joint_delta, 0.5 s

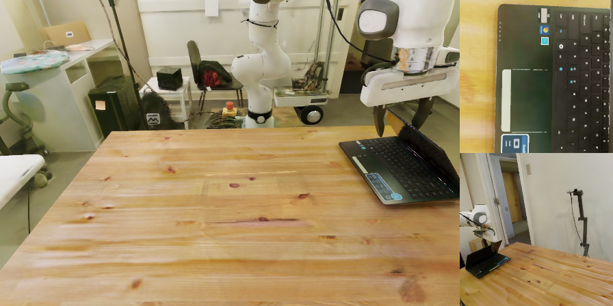R joints 3 7 25 -105 4 117 -110, 536 295 156, 1 14 -99, -2 99 14, 80. Camera 1103 -141 489, -82 -1 -57, 1 100 -3

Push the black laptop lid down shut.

R489497479387426573506501
